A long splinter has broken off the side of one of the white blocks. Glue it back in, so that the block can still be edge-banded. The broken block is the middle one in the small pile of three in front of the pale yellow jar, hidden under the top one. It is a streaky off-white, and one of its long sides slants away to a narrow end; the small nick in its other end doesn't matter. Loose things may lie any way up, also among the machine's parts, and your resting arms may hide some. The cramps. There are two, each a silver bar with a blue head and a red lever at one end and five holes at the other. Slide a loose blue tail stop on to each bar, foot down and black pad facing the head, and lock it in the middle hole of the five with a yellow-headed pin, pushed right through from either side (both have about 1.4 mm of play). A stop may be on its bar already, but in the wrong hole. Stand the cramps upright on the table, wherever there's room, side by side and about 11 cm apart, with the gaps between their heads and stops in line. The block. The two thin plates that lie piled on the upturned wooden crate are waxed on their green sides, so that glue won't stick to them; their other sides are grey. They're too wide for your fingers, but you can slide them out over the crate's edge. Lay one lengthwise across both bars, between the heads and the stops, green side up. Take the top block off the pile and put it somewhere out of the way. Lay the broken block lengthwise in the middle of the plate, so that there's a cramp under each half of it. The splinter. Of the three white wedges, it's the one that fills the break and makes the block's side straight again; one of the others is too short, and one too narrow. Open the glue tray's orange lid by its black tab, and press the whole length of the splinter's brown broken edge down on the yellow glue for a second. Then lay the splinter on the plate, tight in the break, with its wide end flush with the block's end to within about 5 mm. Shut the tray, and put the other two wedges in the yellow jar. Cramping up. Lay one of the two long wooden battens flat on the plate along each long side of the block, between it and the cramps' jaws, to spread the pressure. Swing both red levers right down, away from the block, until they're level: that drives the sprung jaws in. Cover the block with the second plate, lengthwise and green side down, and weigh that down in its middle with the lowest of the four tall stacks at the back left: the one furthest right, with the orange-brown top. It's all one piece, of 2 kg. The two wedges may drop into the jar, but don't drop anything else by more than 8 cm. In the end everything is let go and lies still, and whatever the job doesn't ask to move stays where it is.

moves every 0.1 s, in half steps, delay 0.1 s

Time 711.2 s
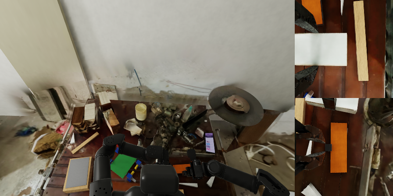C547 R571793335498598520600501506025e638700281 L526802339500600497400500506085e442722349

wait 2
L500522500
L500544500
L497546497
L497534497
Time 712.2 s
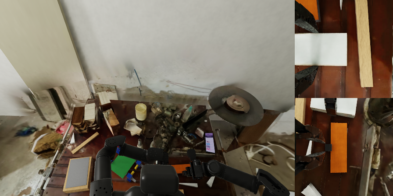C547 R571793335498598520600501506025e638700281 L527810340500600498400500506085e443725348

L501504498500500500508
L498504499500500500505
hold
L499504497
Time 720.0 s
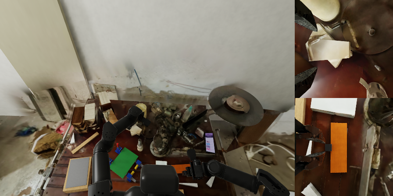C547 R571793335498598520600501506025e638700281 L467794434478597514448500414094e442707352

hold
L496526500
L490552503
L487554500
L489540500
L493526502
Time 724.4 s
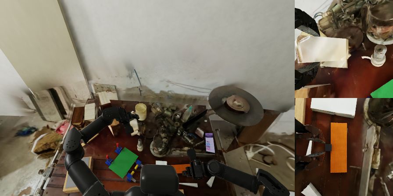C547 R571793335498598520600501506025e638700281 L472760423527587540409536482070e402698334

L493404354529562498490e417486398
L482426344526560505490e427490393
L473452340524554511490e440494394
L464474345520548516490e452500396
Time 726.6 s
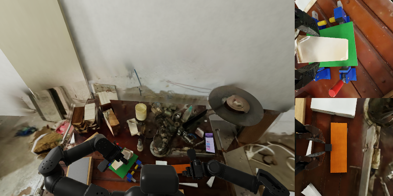C547 R571793335498598520600501506025e638700281 L456787359516597518424500565070e384701311

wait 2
L498524499
L498544499
L498544493
L500532494
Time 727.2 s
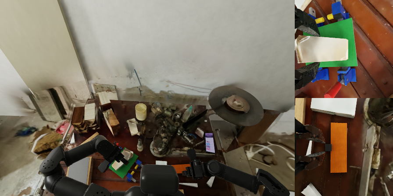C547 R571793335498598520600501506025e638700281 L455792359516597519424500565070e384702311

L501520496
L501514496
L501508498498500499514
L501504498498500499514
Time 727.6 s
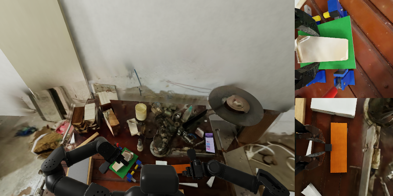C547 R571793335498598520600501506025e638700281 L456795359516597518424500565070e384704311

L498500499500500500513
L498500499500500500507
hold
hold
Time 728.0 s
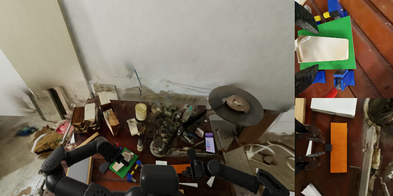C547 R571793335498598520600501506025e638700281 L456795359516597518424501565083e384704311

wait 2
L498472495
L496444494
L496408505
L499390508
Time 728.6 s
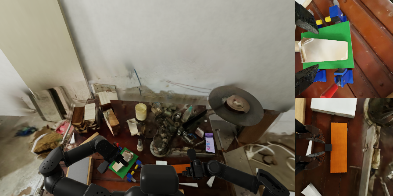C547 R571793335498598520600501506025e638700281 L455789356516597516424502565084e383702310

L500426513
L499472515
L499496504
hold
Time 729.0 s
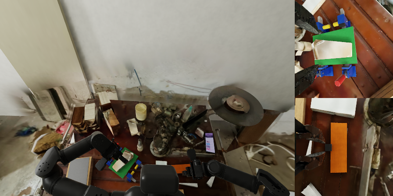C547 R571793335498598520600501506025e638700281 L455777357516597518424501565084e383699310

hold
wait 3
R499508502500500500519
R499516502500500500519
R498522499500500500514
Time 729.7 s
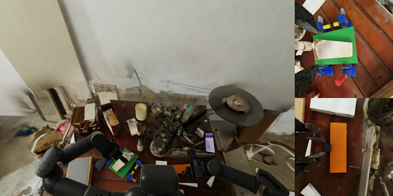C547 R571794335498598521600500506034e638700281 L455777358516597518424501565084e383699310

R498522499500500500506
R499520497
R501516498
R500514500
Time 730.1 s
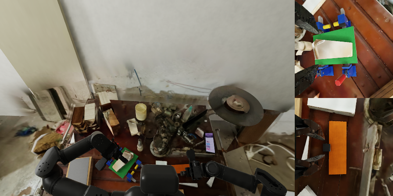C547 R571798335498598521600500506043e638701283 L455777358516597518424501565084e383698310

R500514500
R500512500
R498512499
R500512500
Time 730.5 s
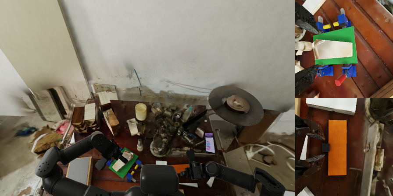C547 R571800336498598521600500506043e638702284 L455777358516597518424501565084e383698310

R499512497
R500512500
R500512500
R500510500
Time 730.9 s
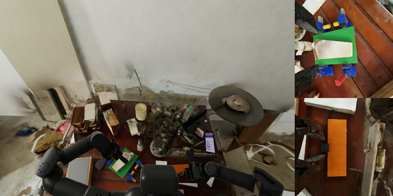C547 R571802336498598521600500506043e638702285 L455777358516597518424501565084e383698310

R499510497
R498510499
R500512500
R500512500
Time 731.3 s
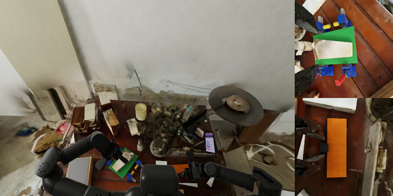C547 R571803336498598521600500506043e637702285 L455777358516597518424501565084e383698310

R501508498497500501476
R499504497497500501476
R500500500500500500482
R500500500500500500493
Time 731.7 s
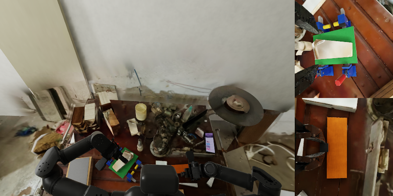C547 R571805336498598520600501506026e637703286 L455777358516597518424501565084e383698310

R500500500500500500494
R500500500500500500494
R499500502500500500494
R499500502500500500504
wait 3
R499482502500500500490
R501466503
R500456511502500501504
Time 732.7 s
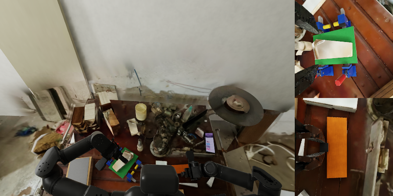C547 R571803336498598519600501506026e637702286 L455777358516597518424501565084e383698310

R497454518
R497456525504500500490
R498458527
R498464527502500501504
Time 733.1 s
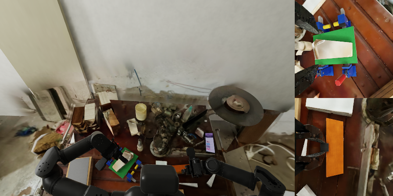C547 R571795338498598519600501506026e638700285 L455777358516597518424501565084e383698310

R498470529
R498474529503500499490
R498478527
R499486519503498499504
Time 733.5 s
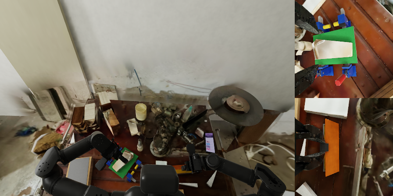C547 R570790342498598519600501505026e637699287 L455777358516597518424501565084e383698310

R500492511
R500494506502500501514
R500496504502500501509
R501498503502500501507
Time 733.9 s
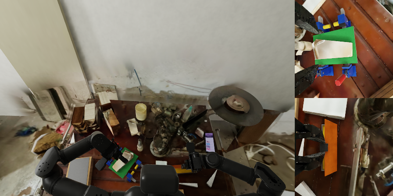C547 R570789344498598520600501506030e637698288 L455777358516597518424501565084e383698310

hold
hold
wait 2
R500504496
R501508492
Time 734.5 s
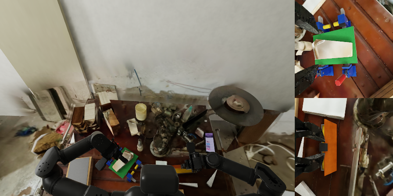C547 R570789344498598521600501506034e637698288 L455777358516597518424501565084e383698310

R500510487
R500510487
R500510487
R500510489
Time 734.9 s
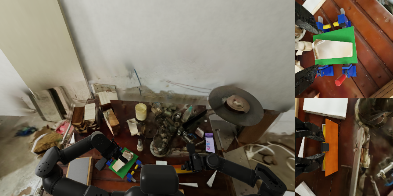C547 R570790343498598521600501506034e637699287 L455777358516597518424501565084e383698310

R499508491
R501508492
R502508490
R500508487
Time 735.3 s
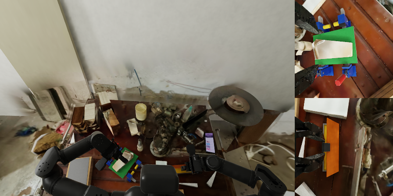C547 R571791342498598521600501506034e637699286 L455777358516597518424501565084e383698310

R500508489
R500510489
R500510489
R500510487
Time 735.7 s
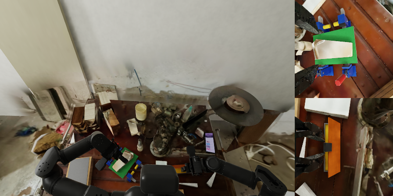C547 R571792340498598521600501506034e638699285 L455777358516597518424501565084e383698310

R502508490
R500504494
R500502496
hold
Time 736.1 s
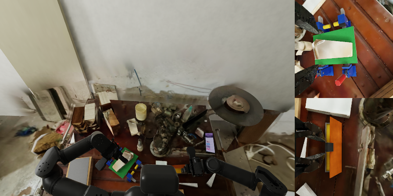C547 R571793339498598521600501506034e638700284 L455777358516597518424501565084e383698310

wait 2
R501502498498500499478
R500502500498500499478
R502502501500500500483
R502500501500500500493
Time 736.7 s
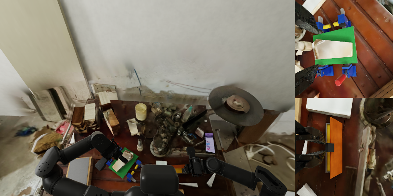C547 R570793339498598521600501506017e638700285 L455777358516597518424501565084e383698310

hold
hold
hold
hold
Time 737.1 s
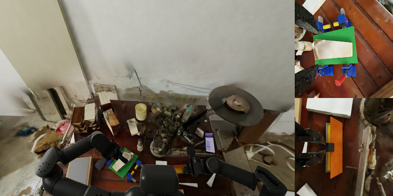C547 R571793339498598520600501506013e638700285 L455777358516597518424501565084e383698310

R499486521
R496472539
R497472548
R498480540
R499484532
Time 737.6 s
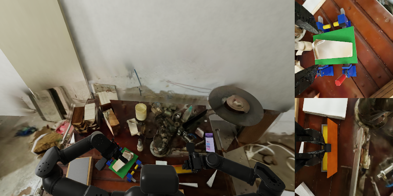C547 R570790344498598520600501506013e637698289 L455777358516597518424501565084e383698310

R499484532
R498488533
R500492534
R498492533
